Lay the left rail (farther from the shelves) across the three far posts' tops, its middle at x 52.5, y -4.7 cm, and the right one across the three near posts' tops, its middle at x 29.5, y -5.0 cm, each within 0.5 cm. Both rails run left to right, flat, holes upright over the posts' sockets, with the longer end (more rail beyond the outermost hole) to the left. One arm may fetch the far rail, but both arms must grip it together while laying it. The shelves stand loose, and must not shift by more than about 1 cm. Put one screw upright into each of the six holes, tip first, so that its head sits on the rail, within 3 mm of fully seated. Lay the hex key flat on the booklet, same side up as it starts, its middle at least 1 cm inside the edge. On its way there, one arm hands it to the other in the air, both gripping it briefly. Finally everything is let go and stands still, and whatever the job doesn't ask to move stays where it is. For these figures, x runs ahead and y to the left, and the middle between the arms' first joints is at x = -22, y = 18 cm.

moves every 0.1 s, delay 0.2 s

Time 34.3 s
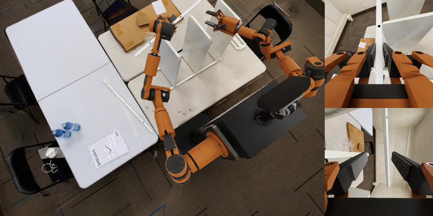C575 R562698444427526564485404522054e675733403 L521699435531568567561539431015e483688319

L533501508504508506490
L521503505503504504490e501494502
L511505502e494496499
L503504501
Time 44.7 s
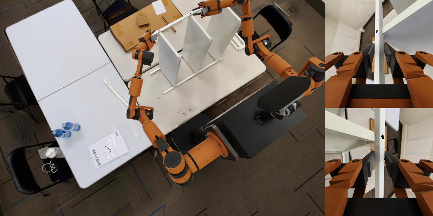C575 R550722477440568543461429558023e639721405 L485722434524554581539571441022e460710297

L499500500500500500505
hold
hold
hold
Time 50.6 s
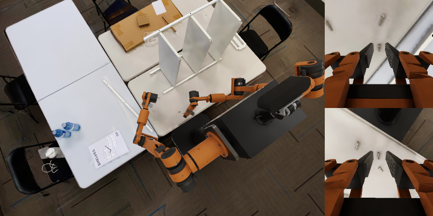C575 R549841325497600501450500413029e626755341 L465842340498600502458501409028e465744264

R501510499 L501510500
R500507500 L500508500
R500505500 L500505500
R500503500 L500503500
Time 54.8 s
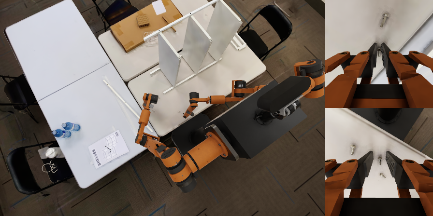C575 R550848326497600501448500415029e627756338 L466847341498600502458501409009e467745264

R500500500
R500500500
R501500500
R501498500
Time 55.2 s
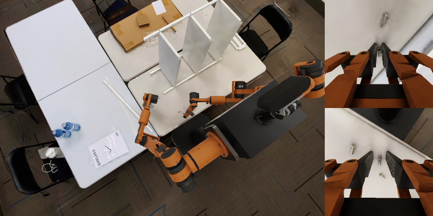C575 R550848326497600502449500414029e627756337 L466847341498600502458501409009e467745264

hold
R500501500
hold
R500501500500500500478
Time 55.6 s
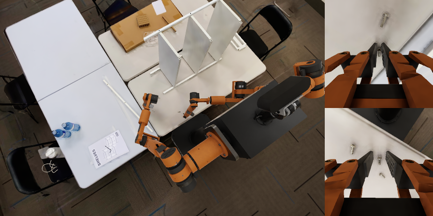C575 R550848326497600502449500414029e628756337 L466847341498600502458501409009e467745264

R500500500500500500478
R502500501500500500489
R500498500
hold
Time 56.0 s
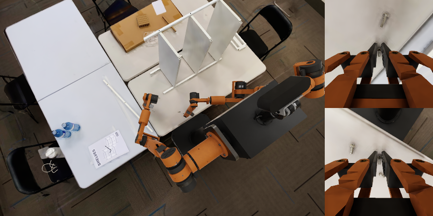C575 R549847325497600501449499414010e628756337 L466847341498600502458501409009e467745264

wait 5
R500493500 L500493500
R500486500 L500487500
R499472505499502500500 L498475507502499500500
R498460509498504501500 L497465514503498499500
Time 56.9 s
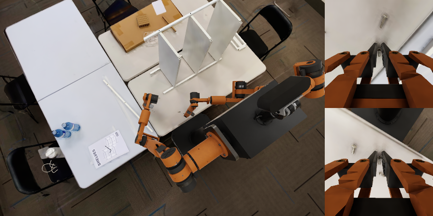C575 R550845325497600502449500414010e629756338 L467845340498600502458501409009e466744264

R502452519494509503500 L493458523505494497500
R506448526491513504500 L489453531507490496500
R510448530491514504500e515500535 L487452535508488495500
R512448531490515504500e516498536 L488452537509487495500
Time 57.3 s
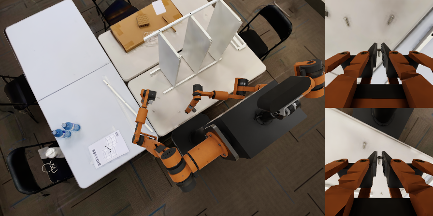C575 R551827330494600495441492420010e631757343 L465830348501600508465507407009e463742265

R513448533489515505500 L489453538510487495500
R513449532489514506500 L489454539511487494500
R514450531489514507500 L489455540512487494500
R514450531489515507500 L489455540512487495500
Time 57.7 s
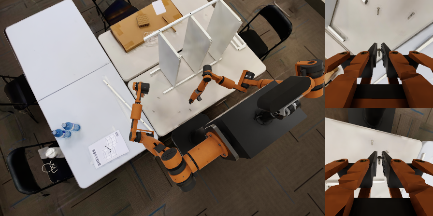C575 R556802345483596480424474440010e638756357 L458807366506597524488525404009e459736270

R514449531489516508500 L489456540513487495500
R514449531489515509500 L488455541513487495500
R514450531488515509500e512495518 L488455539513487494500
R514449531488515509500e510494518 L487454539514488494500
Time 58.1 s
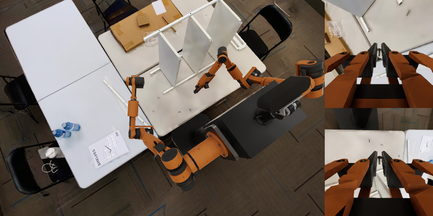C575 R562779359465589470417456465010e644755363 L453788384507590544511543410009e459733274

R514448531488515509500 L487453538513488494500
R513448530488515509500 L489452537513488493500
R513448531488515510500 L491451536513488493500
R513448532488515510500 L492450535512489492500
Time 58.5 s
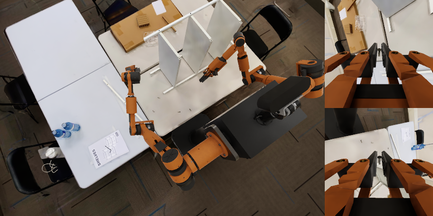C575 R567760370449578464418443492010e647754369 L449770399505580560529556423009e460731279

R514449533488515510500 L495449534511490490500
R514450534489515510500 L497448534510490489500
R514452536489515509500 L502448534509491489500
R514453538488515509500e503487521 L507448533509491488500
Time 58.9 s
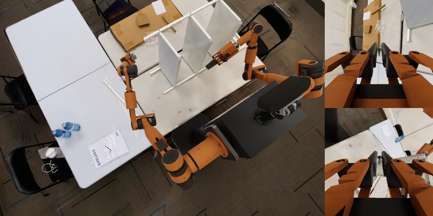C575 R573737385430562465429433522010e646750375 L445748414504567574550563440009e463726287

R514456542488516509500e506487521 L513449533508492486500
R514458545488517509500 L517452534507493485500
R514462548487517509500 L523454535506494485500
R514466551487517508500 L529457535505495485500
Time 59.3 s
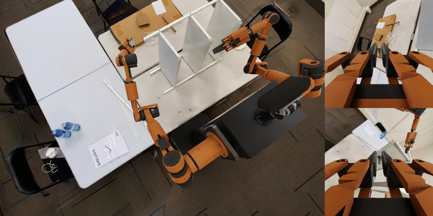C575 R579715404414544476450433554010e646743385 L450724430506556583572555458009e469716299

R513472554487518507500 L535463535505496486500
R512477556487519506500 L540467535504496486500
R511483558486519506500 L545474534504497486500e515481516
R509486560486518506500 L548479533504497487500e513485513
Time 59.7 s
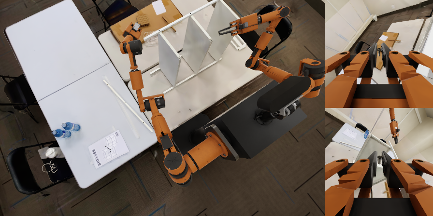C575 R585703428405531493475443578010e648739391 L464708446511548587586539467009e477707309

R508492561486518505500 L549487530503498488500
R508495562486518505500 L553491529504499489500
R507499562486517505500 L555496526504499490500
R506502562486517505500 L557500524503500490500e517497507
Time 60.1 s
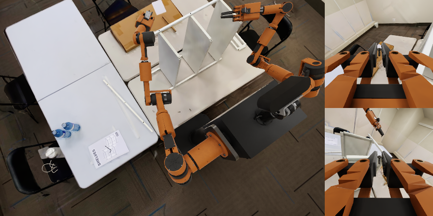C575 R588699455404525514504461592010e648735395 L485702460516540590593524473009e486701315

R506506561486517505500 L558503521503500491500e513499505
R506508560487517505500 L556505517504500492500
R507510558488517505500 L558507514504501492500
R508512556489516506500 L559509511504502493500e502497503
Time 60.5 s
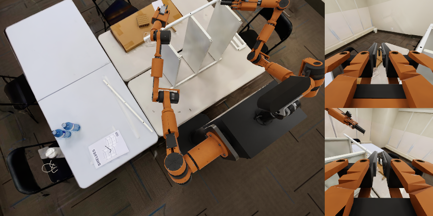C575 R591702482409523535531483593010e647732398 L510702469521532593596510475009e494700319

R507514545492512505500e502498503 L557509507504503494500
R507514534494510504500e504500502 L555509504504503495500
R506512521496506502500 L544509501503503496500
R503510509498502501500 L535509499502504498500
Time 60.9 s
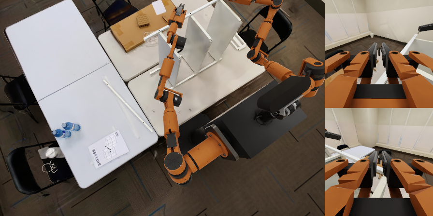C575 R593706502416522549550498586010e646730399 L535705473527524593596500472009e498700320

R502505503 L521509498
L510507498
L504504499
hold
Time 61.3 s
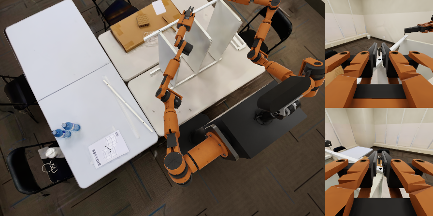C575 R594709504417522550552500586010e646730399 L546709472531522593595499469009e500700320

hold
hold
R504502500 L497506499
R510505500 L494512497
R506507499 L497510499
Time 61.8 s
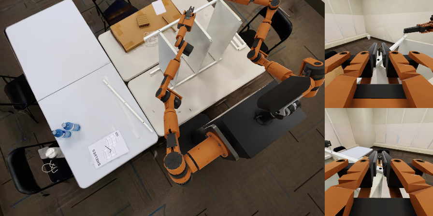C575 R594710505417522551552500586010e647731399 L545710472531521593595499469009e499701320

R500508499 L500506501
R499505499 L500503501
hold
hold
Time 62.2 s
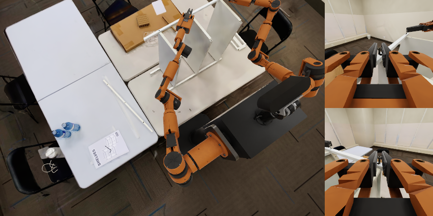C575 R596713504417522551552500586010e648732398 L544713472531521593595499469009e499702319

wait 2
R499501501 L501498498
R497501502 L501496496
R497501501 L501499498
R499502500 L501503501
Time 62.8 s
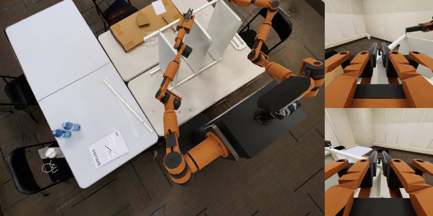C575 R596713505417522551552500585010e648732398 L545712471531521593595499468009e499703319

L501502501
hold
hold
hold
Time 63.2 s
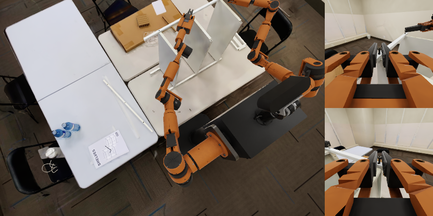C575 R595713505417522551552500585010e648732398 L545713471531522593595499469009e499703319

hold
L499501499
L499502499
L499502500
L499502500
L500502500
hold
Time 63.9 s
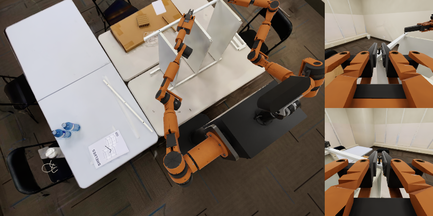C575 R595713505417522551552500585010e648732398 L545714471531521593595499468009e499704319

hold
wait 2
L500500500500501500510
L500500500500501500510
L499500500500500500508
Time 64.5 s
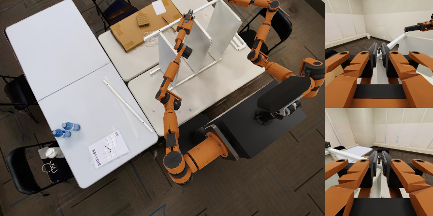C575 R595713505417522551552500585010e648732398 L545715471532522592595498468011e499704319

hold
hold
hold
hold
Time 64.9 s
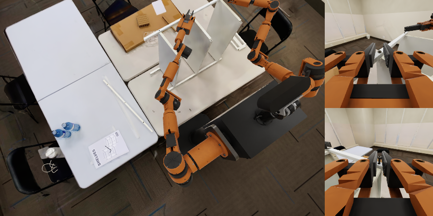C575 R595713505417522551552500585010e647732398 L545715471532522592595499468018e499703319

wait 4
R500499499
R500498499
R500498499
R500499498
R500501499
R500502500
R500502501
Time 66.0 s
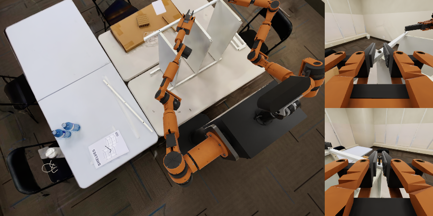C575 R596713504417522551552500585010e647732397 L545715471532522592595499468018e499703319

R499502501
R500502500
R500503500
R500503500
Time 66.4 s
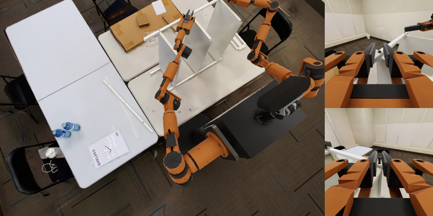C575 R595714504417522551552500585010e647732397 L545715471532522592595499468018e499703319

R500502500
R500502500
hold
hold
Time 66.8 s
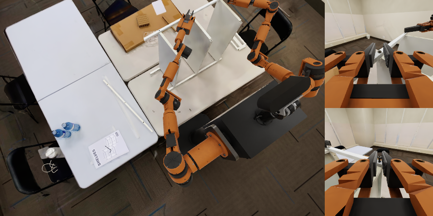C575 R595715504417522551552500585010e648733397 L545715471532522592595499468018e499703319

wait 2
R500500500500500500509
R500500500500500500509
R500500500500500500507
hold
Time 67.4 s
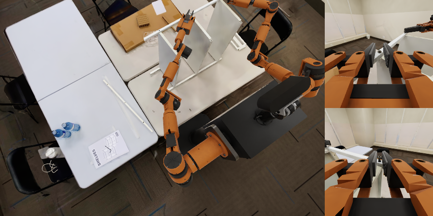C575 R595715504417522551552500585016e648733397 L545715471532522592595499468018e499703319

hold
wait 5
R500494500 L500493500
R500488500 L500487500
R505478494499499499500 L489479495
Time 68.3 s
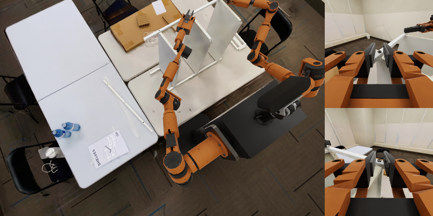C575 R595715504417522551552500585017e648732397 L545714471532522592595499468018e498703319

R509471488499497498500 L478473490500499502500
R522476474499494495516 L463479480499499504500
R532484460498491493516 L452485470498500505500
R536488457498491493525 L448493465497500506500
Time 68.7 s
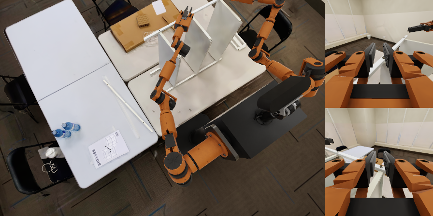C575 R600704497415527545547500588022e651729402 L537703466531523592595501468018e487702316

R535488456497491492517 L451497462497500507500e457510474
R535488456497491492525e534489512 L452502459496500508500e463514472
R536489456497492492517e535489511 L455505457495501507500
R536491456497493491520 L456510456495502507500
